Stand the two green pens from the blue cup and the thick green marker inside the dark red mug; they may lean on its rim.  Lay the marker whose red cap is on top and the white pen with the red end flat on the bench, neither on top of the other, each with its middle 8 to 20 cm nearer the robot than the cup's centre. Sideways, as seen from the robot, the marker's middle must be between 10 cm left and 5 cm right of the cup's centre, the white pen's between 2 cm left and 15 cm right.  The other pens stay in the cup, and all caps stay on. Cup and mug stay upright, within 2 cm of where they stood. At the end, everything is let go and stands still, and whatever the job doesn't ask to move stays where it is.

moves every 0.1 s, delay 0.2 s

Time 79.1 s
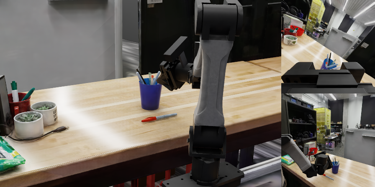C520 R516593536427506568558453567028

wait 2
R493501505500498500500
R487502509499496500500
R487502510499496500500
R485497513501495500500
R484493513502495500500
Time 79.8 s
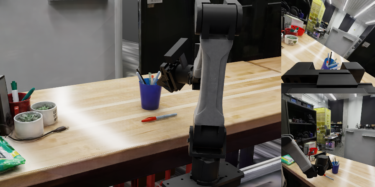C520 R515596537426508567557455569028

R484494514502495500500
R486494512502496500500
R487494511502496500500
R488494512502497500500
R488494513502497500500
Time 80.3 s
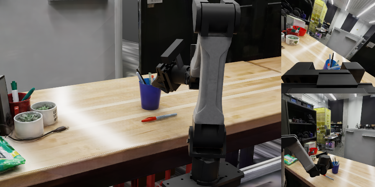C520 R511597539423508563554456572028

R488495513502497500500
R490494511502497500500
R492493509
R493491507
R493492507
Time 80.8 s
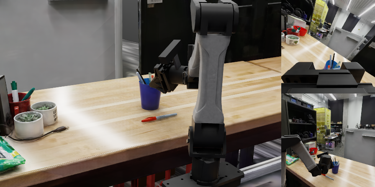C520 R510598541422509562553457573028

R493492506
R495494505
R497497502
hold
hold
